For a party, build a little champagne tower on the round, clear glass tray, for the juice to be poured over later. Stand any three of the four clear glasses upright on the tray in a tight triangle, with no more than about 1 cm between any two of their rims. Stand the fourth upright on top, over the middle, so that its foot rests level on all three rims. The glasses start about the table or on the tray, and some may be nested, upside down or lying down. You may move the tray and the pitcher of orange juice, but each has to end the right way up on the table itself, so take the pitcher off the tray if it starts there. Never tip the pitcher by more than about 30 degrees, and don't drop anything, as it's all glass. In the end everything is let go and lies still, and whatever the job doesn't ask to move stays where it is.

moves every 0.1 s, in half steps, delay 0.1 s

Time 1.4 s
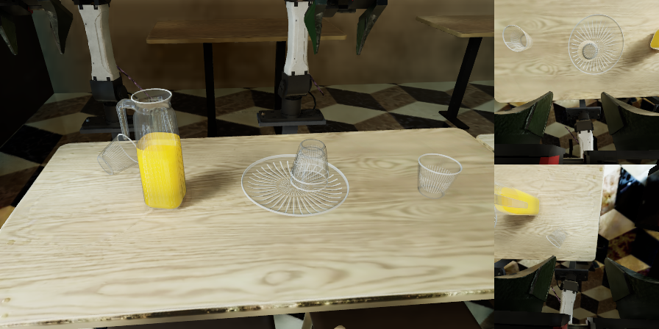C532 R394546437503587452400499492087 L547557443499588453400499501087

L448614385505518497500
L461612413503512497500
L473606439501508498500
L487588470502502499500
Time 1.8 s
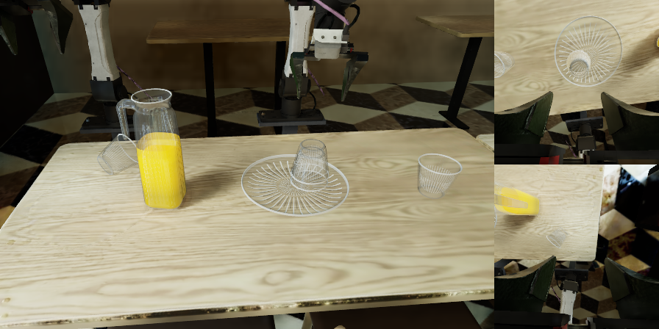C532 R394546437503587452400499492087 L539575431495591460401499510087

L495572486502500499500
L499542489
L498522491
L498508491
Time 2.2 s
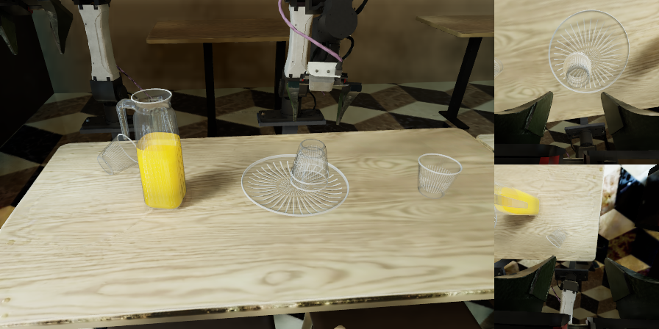C532 R394546437503587452400499492087 L539585430494592462401499511087

L497506495
L498506499
L498508501
L498508501
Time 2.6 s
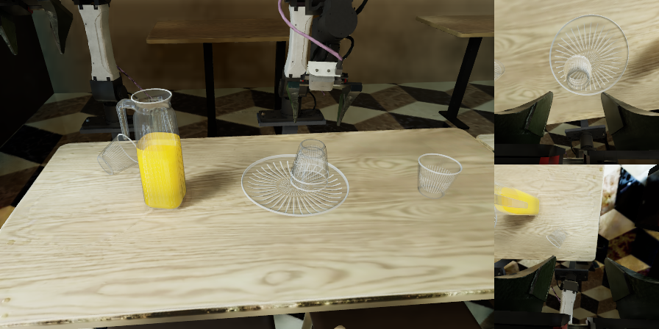C532 R394546437503587452400499492087 L538585429495592461401499511087

L499506502
L500504500
hold
hold
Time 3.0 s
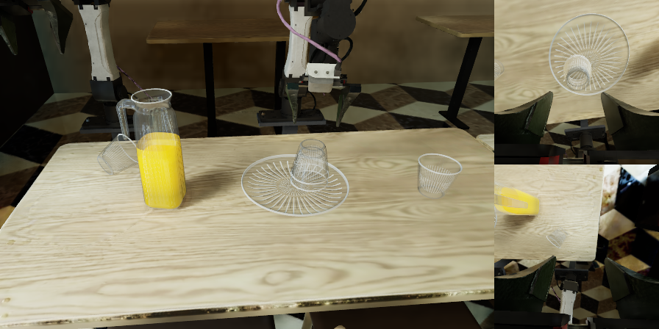C532 R394546437503587452400499492087 L538586429495592461401499511087

hold
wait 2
L499522487494500498500
L498544475490500499500
L497570479492500500500
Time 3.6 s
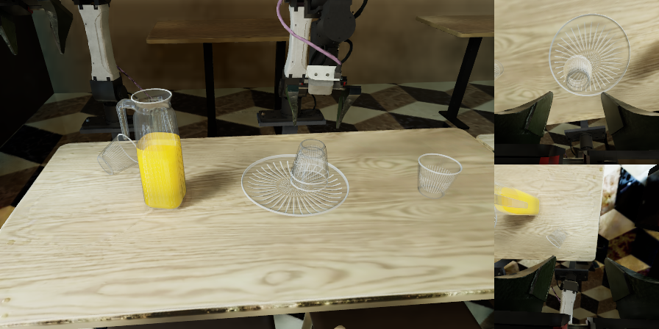C532 R394546437503587452400499492087 L538590429495592461401500511087

L499576481494500500500
L499572487496500499500
L499566496498500499500
L500538494
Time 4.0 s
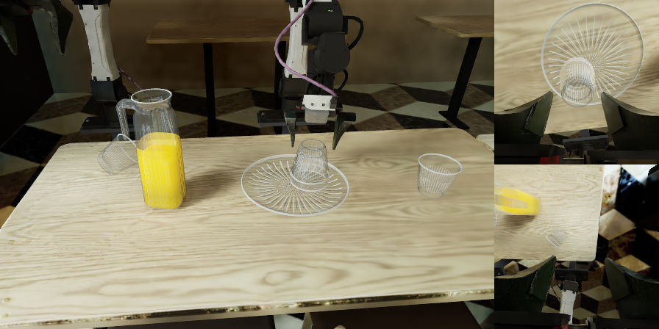C532 R394546437503587452400499492087 L538602429495593463401499511087

L501514490
L500498485494500500500
L501496490
L500496494
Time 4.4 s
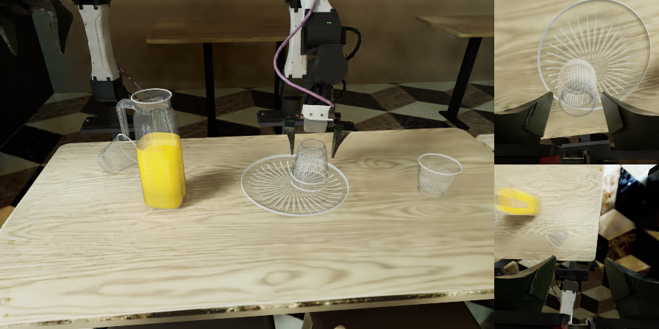C532 R394546437503587452400499492087 L538605429495592462401500511087

L499498496
hold
hold
L500498500500500500460
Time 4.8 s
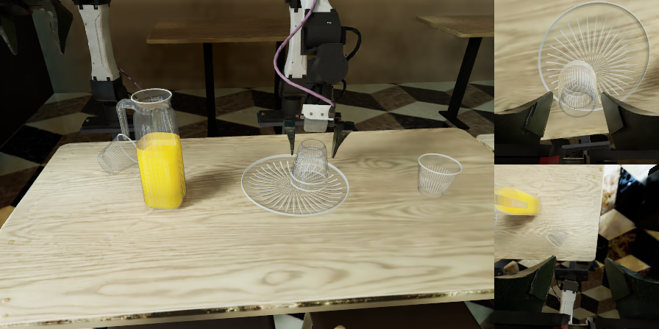C532 R394546437503587452400499492087 L538605428496592461401500511087

L500498500500500500460
L500498500500500500460
L500498500500500500460
L500498500500500500460
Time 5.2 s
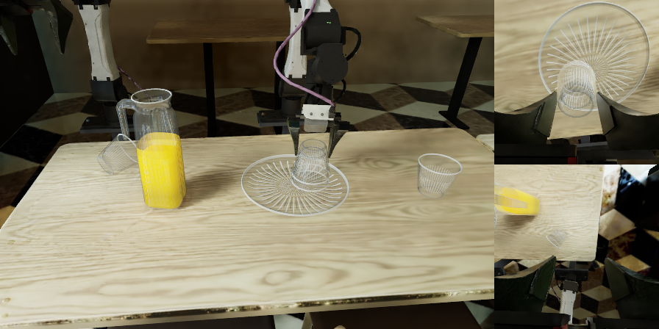C532 R394546437503587452400499492087 L538605428496592461401500510070

L500498500500500500460
L500482506502500501490
L499466512506500500490
L500450506502500501490
L501438498498500499490
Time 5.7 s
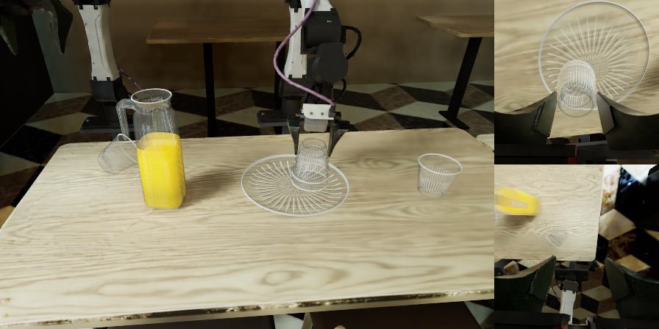C532 R394546437503587452400499492087 L538604429496593462401500510070

L501450498
L499464502
L501474504
L499474504
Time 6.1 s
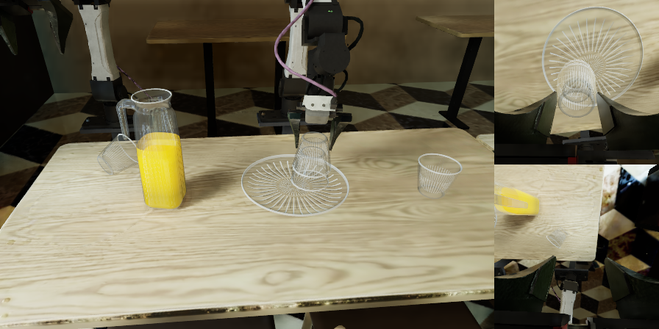C532 R394546437503587452400499492087 L538600428496593463401500510070

L499474502
L500474500
L501476498
L501480498
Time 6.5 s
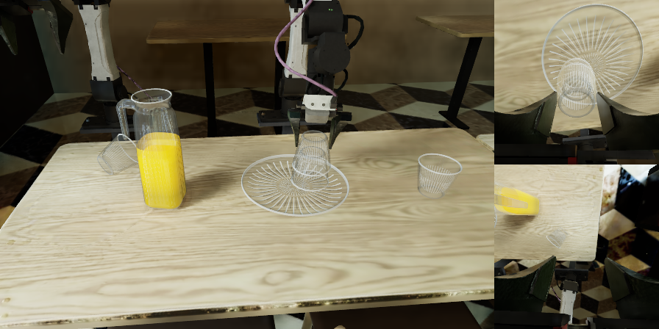C532 R394546437503587452400499492087 L538599429496593463401500510070

L500484500
L500486500
L500488500
L501492498
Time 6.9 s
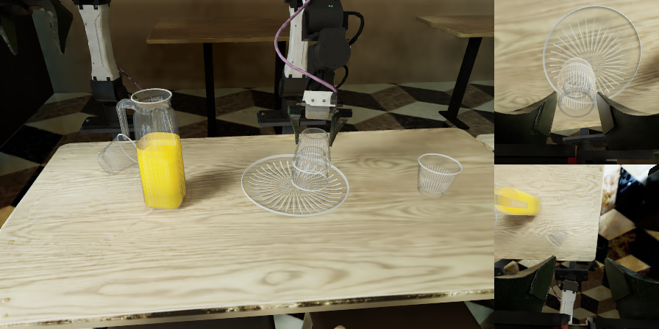C532 R394546437503587452400499492087 L538597429496592462401500510070

hold
hold
hold
R524504504501500480460 L499482512506500502490
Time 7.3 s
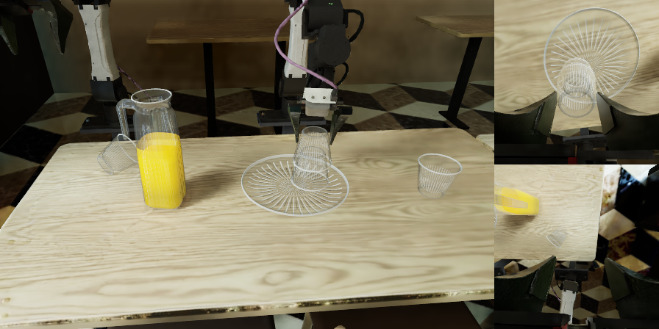C532 R394546437503587452400499492087 L538597429496592462401500510070

R547506509504502462460 L499464527512500501490
R569516522510506439460 L493432512505502503490
R581518536517512422484 L487414501498502508490
R588522548530520411490 L456402501484506521490
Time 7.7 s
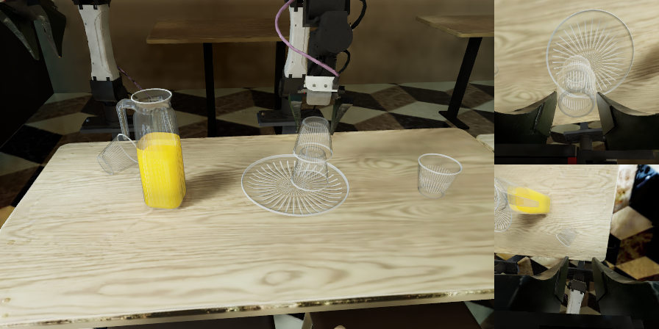C532 R400551439520588458402520495033 L538587428496592461401500510070

R593516554538524405500 L426400507475512533490
R595512554551528404500 L383412535467518547490
R595512556563530405500 L354418550460524558490
R592506550572534409500 L341432559454528564490
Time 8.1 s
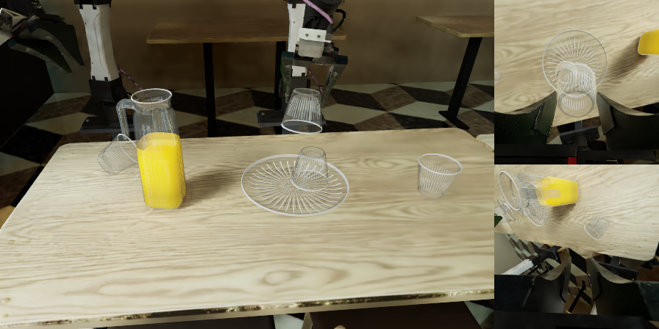C532 R408558444547583469416553513032 L528572430483584448402490516070

R590506545583536413500 L340436550451528568490
R583506537589538414500 L339432536447528569490
R581504532591540415500 L339422528443528567490
R578502535590542418500 L343414529442528569490
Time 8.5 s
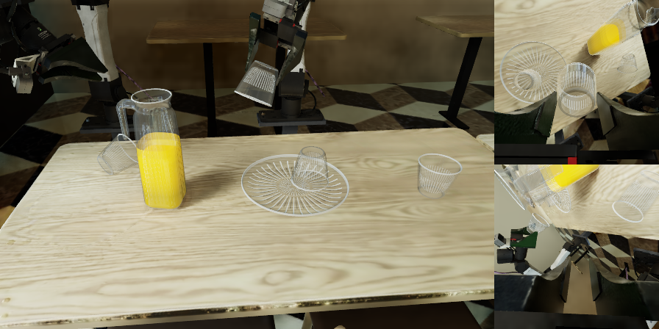C532 R421567450575565489448568552032 L503562446451559435413468537070

R574502532587542422500 L347406530440526569490
R566500524574540433500 L357404530443526567490
R560494516563536444500 L366400528443524566490
R559474520538522460500 L378416523451518559490
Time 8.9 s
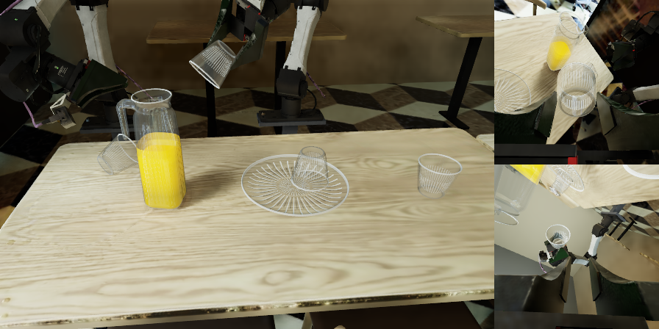C532 R431574458590543496480549585032 L480554456427527437433456559070

R557454526518512472500 L384434525457516553490
R541450517508508479500 L405458508471510540490
R523458506507506483500 L425476486480504530490
R511470499510506484500 L456482472486496521490
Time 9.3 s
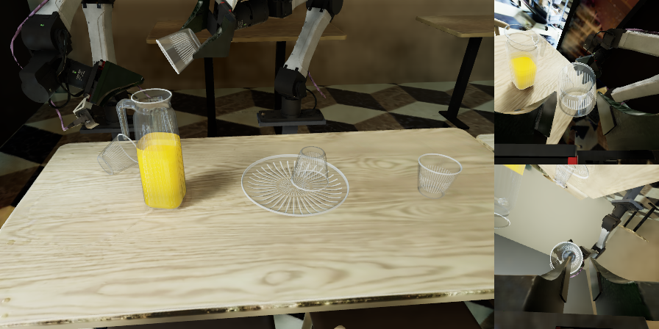C532 R437572461593537495485548587032 L464551463417510444447454571070

R508476500510504486500 L479486472487494517490
R507478504510504486500 L488484482488496515490
R507478506510502486500 L490484485490498514490
R507482506507502489500 L491488487491498512490
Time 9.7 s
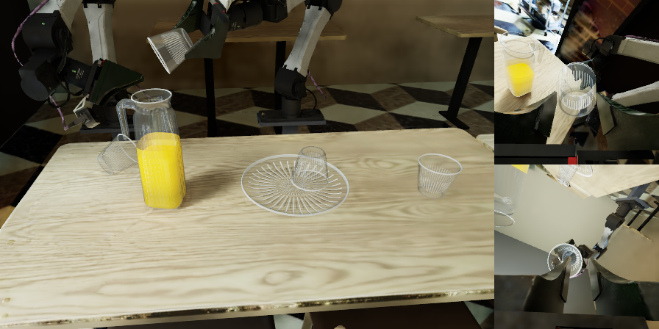C532 R438570460594534494489547588032 L461550461418505443447454571070

R505486505506500493500 L491492487493498511490
R504490507505500495500 L493492488494498509490
R502494507 L494484492492498508490
R500496506 L495474495491500510490
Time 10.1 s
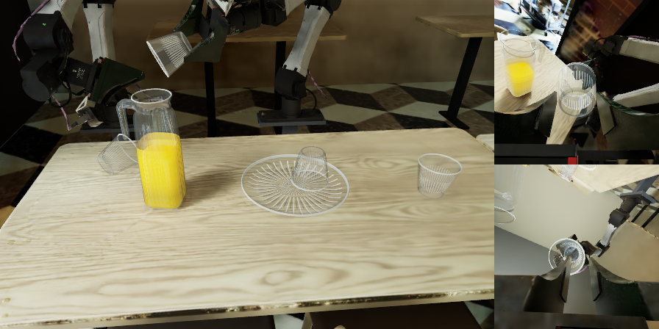C532 R438569460595531494491546588032 L461552459419506442447453570070

R500498506 L497472497491500510490
R499500504 L496480499492500506490
L498490499
hold
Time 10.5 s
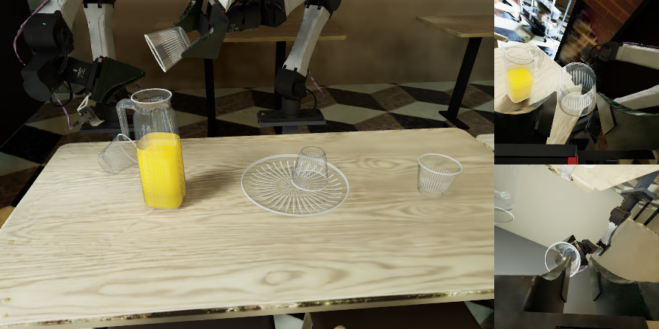C532 R438568461595531494491544589032 L460548459419499442449453572070

hold
L500506500
L500506500
L500504500
hold
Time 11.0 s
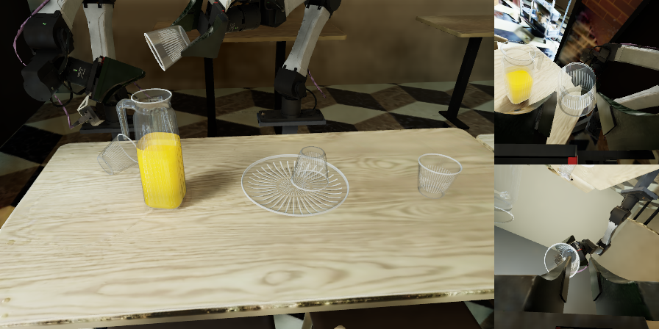C532 R438568461595531494491544589032 L460548459419499442449454572070

hold
hold
hold
hold
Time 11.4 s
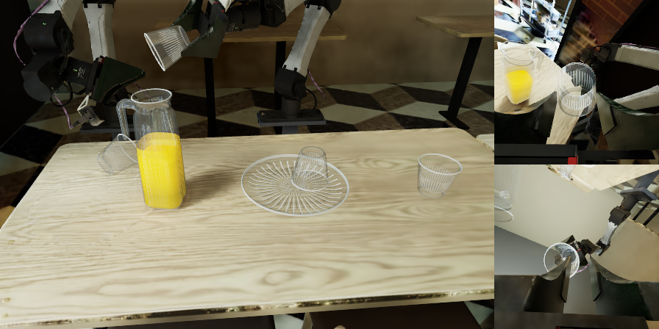C532 R438568461595531494491545589032 L460548459419499442449454572070

R517490490504504501500
R534478482508510502500
R552466491502508501500
R559460497498506499500
R555466502498504499500
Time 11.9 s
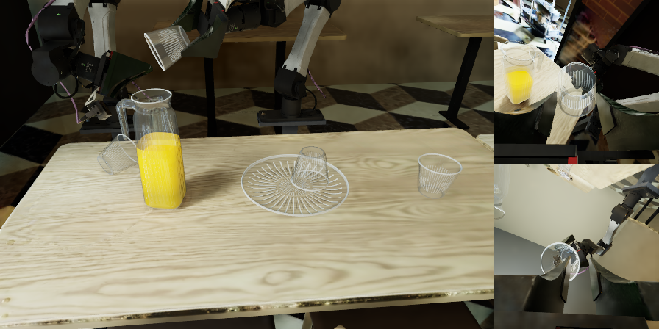C532 R445564464595531495490544590032 L460548459419499442449454572070

R550474505498502499500
R533484494
R517488482496506499500
R505492474494506498500
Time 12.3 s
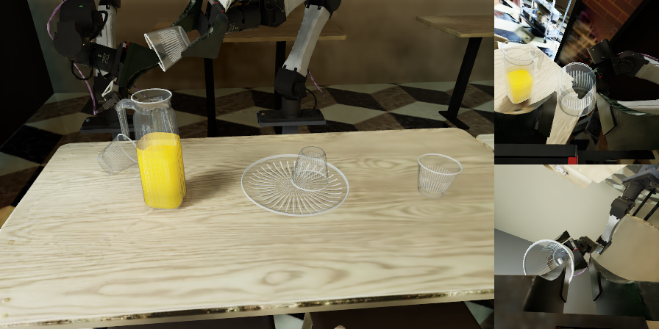C532 R451562468595531498489541590032 L460549459419500442449454572070

R504496478492504500500
R503496482492504500500
R503498482492504500500
R502498484492502500500
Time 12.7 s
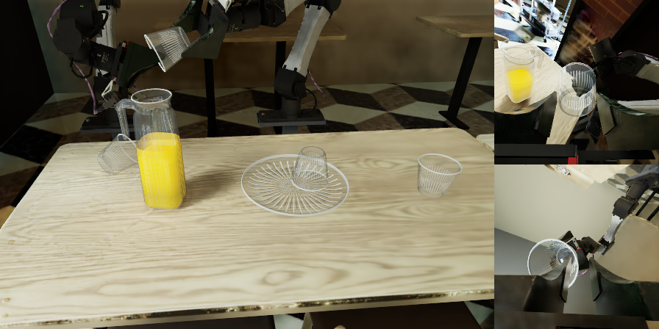C532 R451561466595531496491541591032 L460549459419500442448454572070

R503498490492500500500
R502498492494500500468
R501498496496500501468
R501500498498500499484
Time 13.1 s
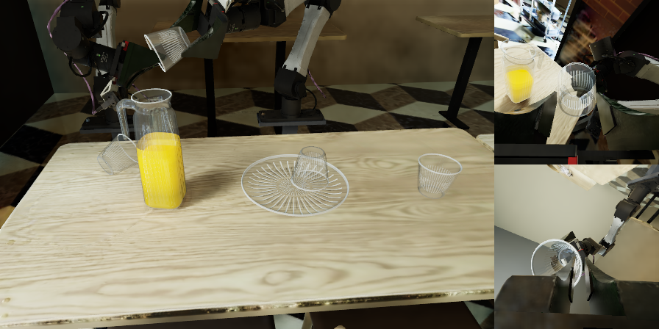C532 R451561465595531494492543590006 L460549459419500442448454572069

R502498501498500499495
R502498501496500501495
R500498500496498501495
L499498502501502502519
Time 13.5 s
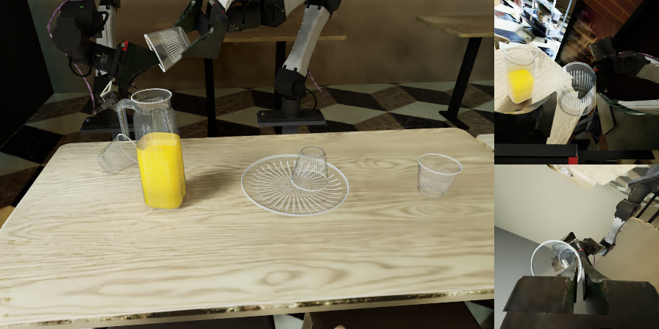C532 R451561465595531494492543590006 L460549459419500442448455572069

L499498502501502502519
L500498500501500502517
R501492502
R501488504
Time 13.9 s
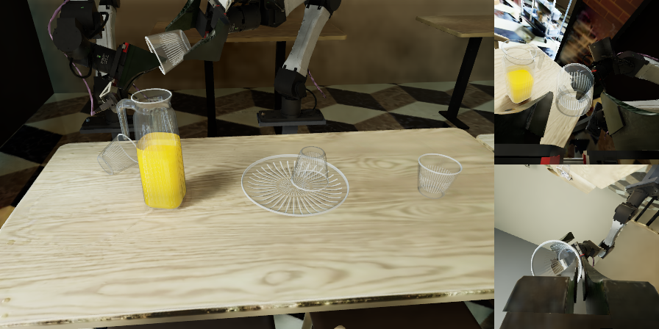C532 R452562465594533493491544589006 L460549459419500442448454572086

R501488504
R499488502
R499488502 L522510520506506493500
R501488502 L543518540511510489500
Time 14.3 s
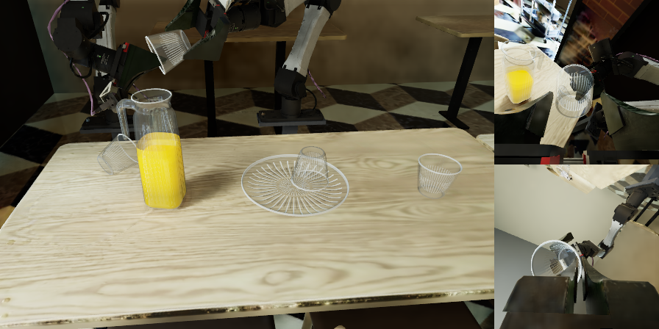C532 R452562465594533494491544589006 L460548459419499442449453572086

R499490504 L578514558514510485500
R499494504 L602514567517508484500
R483508495503500505495 L620546548526498472500
R466524487503502511495 L625576529538488460500
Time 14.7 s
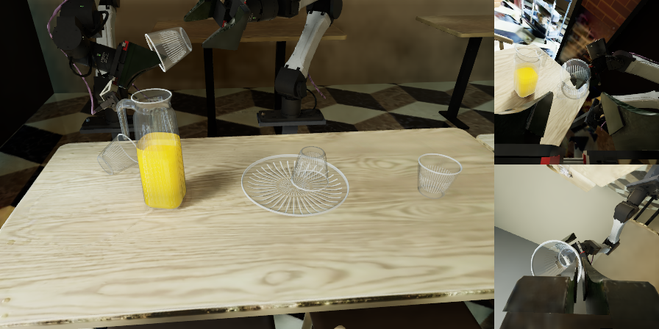C532 R452561465595532495490545589006 L476543465420500440447454571086

R482500474492496523495 L631604504549478449500
R506474470481488532495 L636616493556470445500
R534438468464480540495 L644628487563466442500
R547430465459476545495 L647632483567462441500
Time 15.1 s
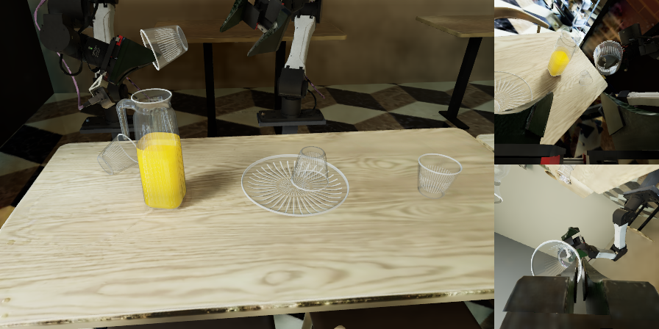C532 R452554458591540495481554582006 L500552459439527425423457547086

R549442457456480548495 L651632484571462442500
R546458450456484550495 L654628487569460442500
R548474436447486552495 L658620488569458442500
R551482425436488553495 L662614491567456443500
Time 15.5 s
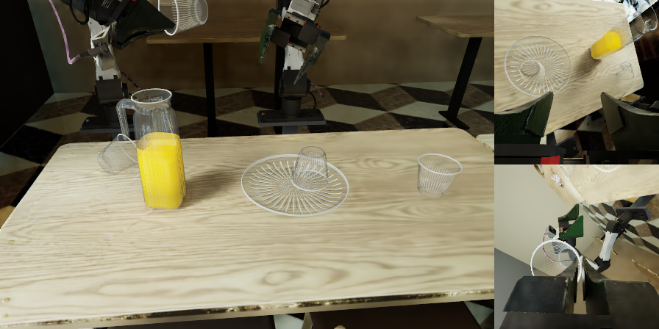C532 R461539451585552494462568563006 L521567451466559427407466516086

R566490402416488552495 L653606493564460447500
R577494384400488550495 L642596496560462452500
R589508368390492547495 L609576504551472464500
R594516355382496545495 L580558509542480474500
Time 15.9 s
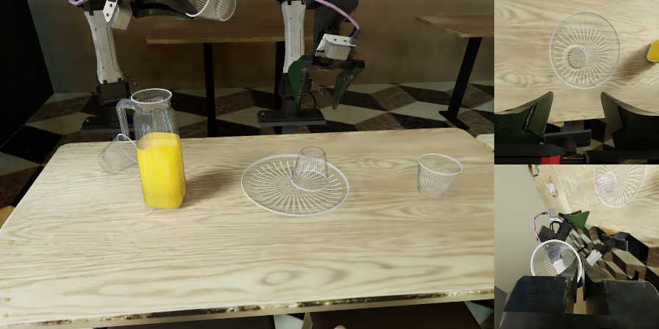C532 R477532437575563478440578519006 L545585443499584446402490485086

R593552361386498546495 L548532523529490483500
R590572363392498548495 L526516528522496489500
R581602368407500554495 L515510531517500492500
R576624371422502558495 L508510531518502496500
